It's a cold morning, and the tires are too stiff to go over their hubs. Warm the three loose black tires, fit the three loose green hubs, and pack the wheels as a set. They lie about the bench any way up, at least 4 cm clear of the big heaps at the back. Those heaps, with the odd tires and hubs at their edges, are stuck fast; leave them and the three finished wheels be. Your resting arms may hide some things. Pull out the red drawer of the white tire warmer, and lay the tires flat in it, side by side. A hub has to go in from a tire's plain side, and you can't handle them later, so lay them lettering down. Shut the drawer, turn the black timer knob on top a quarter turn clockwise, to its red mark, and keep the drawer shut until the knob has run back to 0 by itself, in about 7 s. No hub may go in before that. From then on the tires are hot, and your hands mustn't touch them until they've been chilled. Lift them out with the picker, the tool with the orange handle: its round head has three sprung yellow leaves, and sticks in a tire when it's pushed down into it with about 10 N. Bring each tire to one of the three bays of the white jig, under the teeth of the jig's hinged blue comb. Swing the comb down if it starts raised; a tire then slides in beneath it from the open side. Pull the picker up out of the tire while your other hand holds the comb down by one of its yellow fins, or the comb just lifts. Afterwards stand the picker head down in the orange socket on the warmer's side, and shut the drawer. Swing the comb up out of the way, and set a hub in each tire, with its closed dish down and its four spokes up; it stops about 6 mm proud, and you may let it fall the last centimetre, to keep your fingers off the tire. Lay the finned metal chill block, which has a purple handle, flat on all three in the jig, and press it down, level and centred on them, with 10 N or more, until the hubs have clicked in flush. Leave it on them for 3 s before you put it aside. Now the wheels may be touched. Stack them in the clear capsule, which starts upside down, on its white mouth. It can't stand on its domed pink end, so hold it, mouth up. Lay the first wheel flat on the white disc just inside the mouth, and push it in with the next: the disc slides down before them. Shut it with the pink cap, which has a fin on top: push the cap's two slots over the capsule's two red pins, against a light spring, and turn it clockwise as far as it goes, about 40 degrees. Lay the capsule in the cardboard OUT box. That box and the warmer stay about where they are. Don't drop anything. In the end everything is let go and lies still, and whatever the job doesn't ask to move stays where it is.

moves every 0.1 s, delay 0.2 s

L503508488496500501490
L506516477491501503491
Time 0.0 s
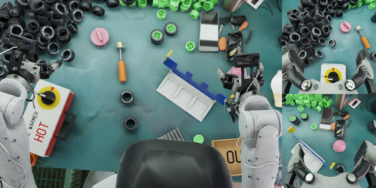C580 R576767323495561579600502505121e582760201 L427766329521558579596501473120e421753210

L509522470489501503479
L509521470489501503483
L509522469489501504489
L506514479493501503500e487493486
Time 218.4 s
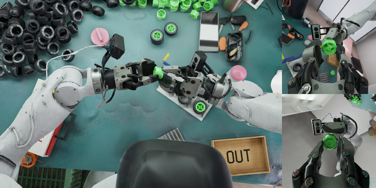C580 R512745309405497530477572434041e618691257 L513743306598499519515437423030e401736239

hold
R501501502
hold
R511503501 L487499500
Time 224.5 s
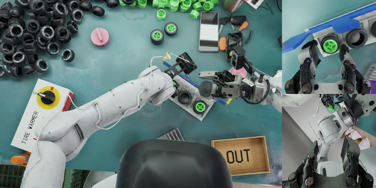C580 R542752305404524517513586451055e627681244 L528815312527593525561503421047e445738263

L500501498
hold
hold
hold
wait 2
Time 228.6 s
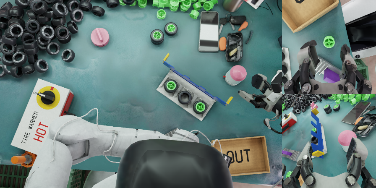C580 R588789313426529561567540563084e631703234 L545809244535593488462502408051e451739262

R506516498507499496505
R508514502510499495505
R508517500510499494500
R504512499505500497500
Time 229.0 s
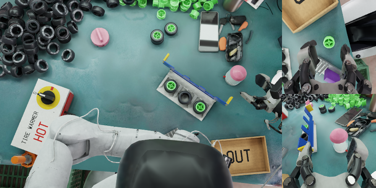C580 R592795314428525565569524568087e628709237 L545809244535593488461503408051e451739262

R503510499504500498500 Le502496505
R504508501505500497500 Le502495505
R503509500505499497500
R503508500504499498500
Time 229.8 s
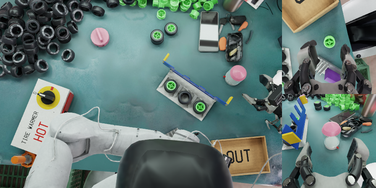C580 R596801315430520568571506571088e623719240 L545809245535593488461503408051e451738263

R500503499
hold
hold
hold
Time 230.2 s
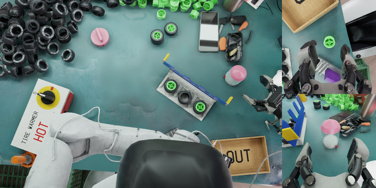C580 R597803315430519569571503571088e622721241 L545809245535593488461503408051e451738263

hold
L500504500
L500508500
L499511500
L499511498
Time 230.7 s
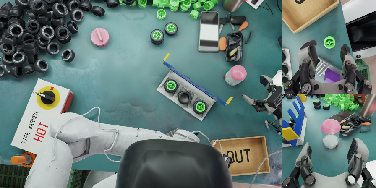C580 R597803315430519569571503571088e622721241 L545809245535593488461503408051e451738263

L499511498
L499511499
L499511499
L499511499
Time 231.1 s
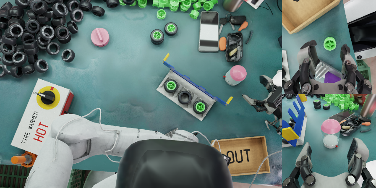C580 R596803315430519569571503571088e622721241 L545813245535593489462503408051e452738262

L499510498
L498509498
L499508498
L499508499
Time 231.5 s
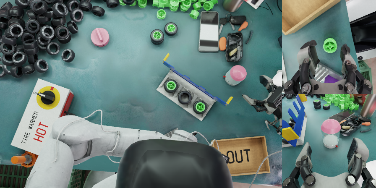C580 R596803315430519569571503571088e622721241 L545817245535593489462503408051e452739261

L499508499
L499507499
L500504498499500501460
L500501498499500501460
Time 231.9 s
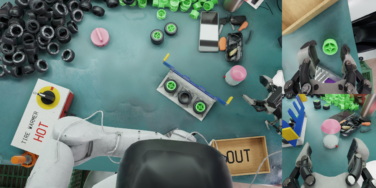C580 R596803315430519569571503571088e622721241 L545820245535593489462503408051e452740261

L500500498500500500460
L499500499500500500469
L499500499500500500469
L499501499500500500469
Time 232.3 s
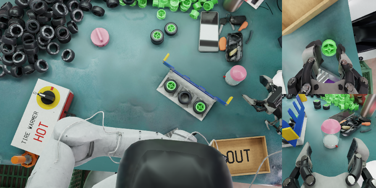C580 R596803315430519569571503571088e622721241 L545820245535593488462503408031e453740261

hold
hold
L499501499
L499501499
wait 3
L499482502
L498464504
L497467520500493499490
L494480532500485499490
L492492527501487500490
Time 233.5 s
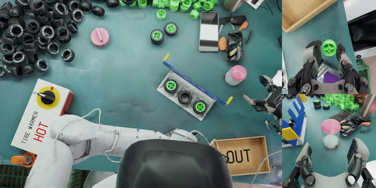C580 R596803315430519569571503571088e622721241 L544813246535593488463502407031e451739262

L493494526501489500490
L492496531500486500490
L491498531500487500490
L491499531500487500490
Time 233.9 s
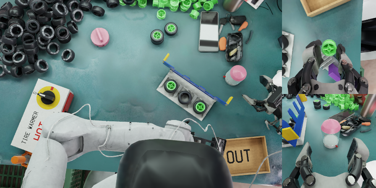C580 R596803315430519569571503571088e622721241 L542809254536593494478503402031e446738263

L490499534500485500490
L491500530500487500490
L491500529500487500490
L490500533499485500490
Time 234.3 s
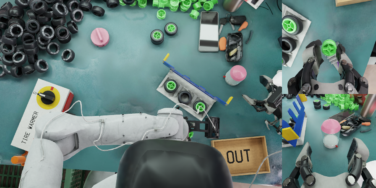C580 R596803315430519569571503571088e622721241 L539809269537593503500503400031e443737264

L491500530499486500490
L491500530500486500490e499503497
L491500529500487500490
L491501528500487500490
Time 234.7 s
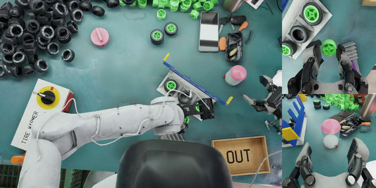C580 R596803315430519569571503571088e622721241 L537809280536593510519503402031e441737264

L494500517500492500490
L496500513499494500490
L496500514499494500490
L496500515500494500490
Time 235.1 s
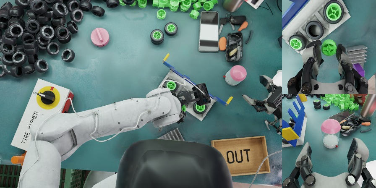C580 R596803315430519569571503571088e622721241 L535809288534593515532503405031e441738263

L498499512500495500490
L499498510500496500490
L499498509500496500490
L499498508500496500490
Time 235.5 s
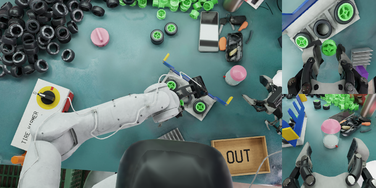C580 R596803315430519569571503571088e622721241 L534809293533593517540502408031e441738263

L499498508500497500490
L499498508500497500490
L500498506
L501498503
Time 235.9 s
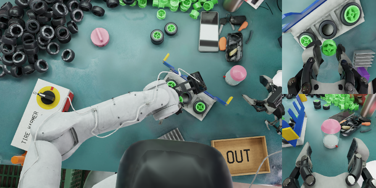C580 R596803315430519569571503571088e622721241 L533809296532593518545502411031e441737264

L501498501
L501499501
L501499501
L501499501
L501498501
L501498501
L501498501
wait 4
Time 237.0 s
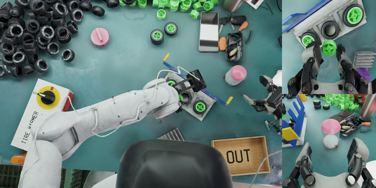C580 R596803315430519569571503571088e622721241 L533809297531593519546502411031e442737264

hold
L505502502
L511504505
L515505506
L513505506
L511505505
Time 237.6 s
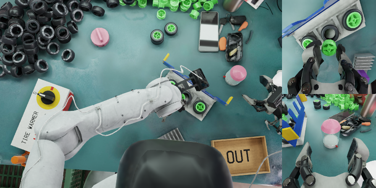C580 R596803315430519569571503571088e622721241 L536809299532593519546502411031e445737264

L509505504
L505503502
L501504501
L500507501
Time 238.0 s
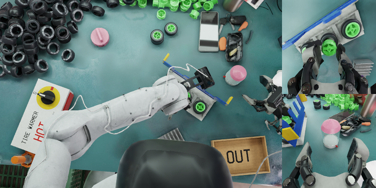C580 R596803315430519569571503571088e622721241 L540811300532593518546502411031e450737264

L500507500
L500508499
L500508499
L499508498
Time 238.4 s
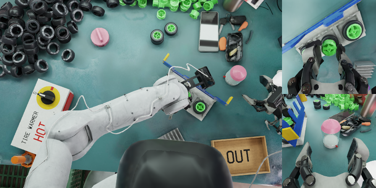C580 R596803315430519569571503571088e622721241 L541812301532593519546502411031e451737264

L499505498500500500517
L499503498500500500517
L500502499500500500515
L499502499
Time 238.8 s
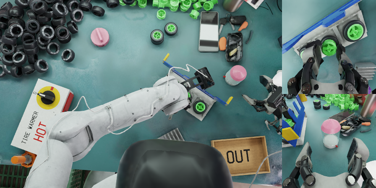C580 R596803315430519569571503571088e622721241 L541814301532593519546502411037e451737264

L499502499
L499502499
hold
hold
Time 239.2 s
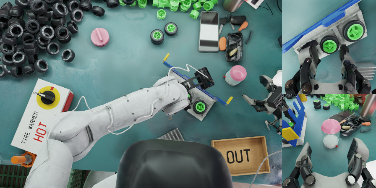C580 R596803315430519569571503571088e622721241 L541815301532593519546502411046e451737264

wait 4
L499485498
L499469496
L494472486500500501500
L488484475499500503500
L486494471498500503500
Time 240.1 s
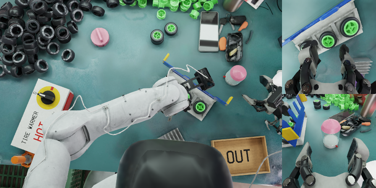C580 R596803315430519569571503571088e622721241 L540810299531593518546502411046e449737264

L487496470498500503500
L485497468498500503500
L486499469498500503500
L485499469498500503500
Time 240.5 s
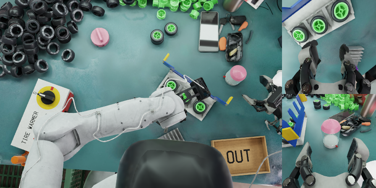C580 R596803315430519569571503571088e622721241 L533805288526595517547503412046e442738263

L485498467498500504500e486494504
L486498469498500503500e488491507
L485497472499501504500
L484497471498500504500
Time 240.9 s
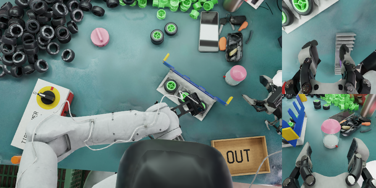C580 R596803315430519569571503571088e622721241 L527805275522597514548502412046e437738262

L487497472498500503500
L491499482e495489509
L493500485e496486513
L492498491501500502500
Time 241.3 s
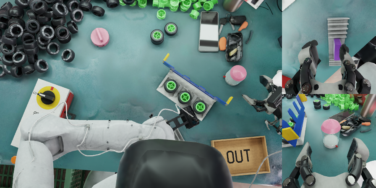C580 R596803315430519569571503571088e622721241 L522804265517598513548503412046e433737263

L492498488
L494498490499500502500
L495499491e501487512
L497499493e502484514
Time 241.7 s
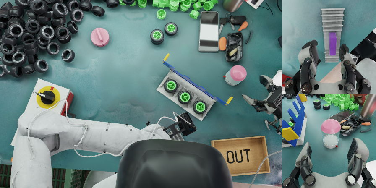C580 R596803315430519569571503571088e622721241 L519803259515598511548503412046e432733266

L497498497
L497498495500501501500
L497499494
L497499496e502491508
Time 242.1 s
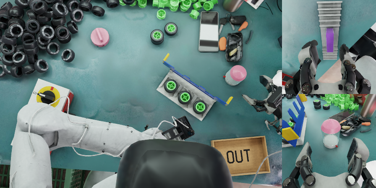C580 R596803315430519569571503571088e622721241 L517803256514598511548502413046e432730269

L498499498e502491508
L499499503
hold
hold
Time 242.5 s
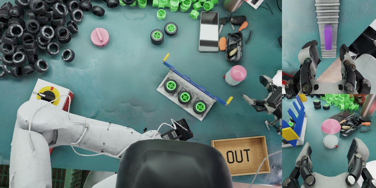C580 R596803315430519569571503571088e622721241 L516803254514599510548502412046e432728271

hold
L500503501
L500507501
L500510500
L500511499
L500511499e504499502
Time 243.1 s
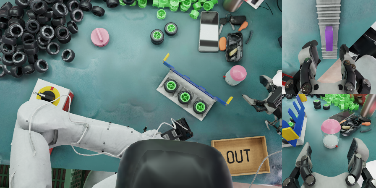C580 R596803315430519569571503571088e622721241 L516804255514598511548503412046e432728271

L500511499e504499502
L499510502
L500510502
L500510499
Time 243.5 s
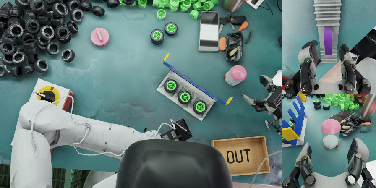C580 R596803315430519569571503571088e622721241 L516808254514599510548502412046e433728270

L500509499
L500508499
L500507500
L500507499500499501500
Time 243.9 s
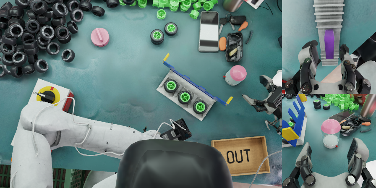C580 R596803315430519569571503571088e622721241 L516812255514598511548503412046e433730269

L500506499
L500504499500500500460
L500502500500500500460
L500501500500500500464
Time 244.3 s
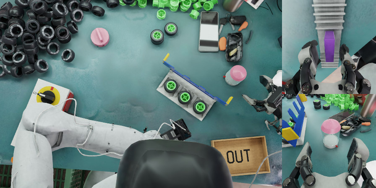C580 R596803315430519569571503571088e622721241 L516815255513599511549503413041e434730269

L499501500500500500479
L499501500500500500479
L499501500500500500479
hold
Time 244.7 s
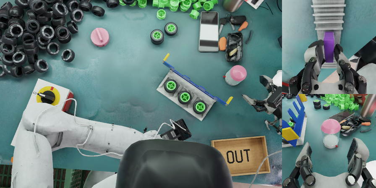C580 R596803315430519569571503571088e622721241 L516815255513599511548503412022e434730269

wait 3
L500487500
L500473501
L507469511500507499490
L512474520500513499490
L514484528501516500490
L516490530501518499490
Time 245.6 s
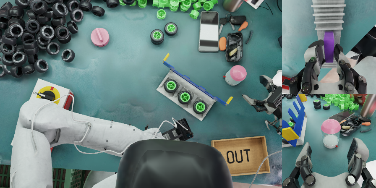C580 R596803315430519569571503571088e622721241 L516807256513599508542502409021e434726272

L515493531501519499490e514479514
L515493532501519500490e516478514
L515492533502519500490
L515493531502518500490
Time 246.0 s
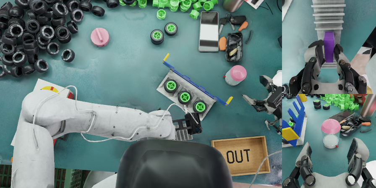C580 R596803315430519569571503571088e622721241 L520804265516599504520501402021e437721276

L516493530501519500490
L517493531501519499490
L516493532501518499490
L515493531501518500490
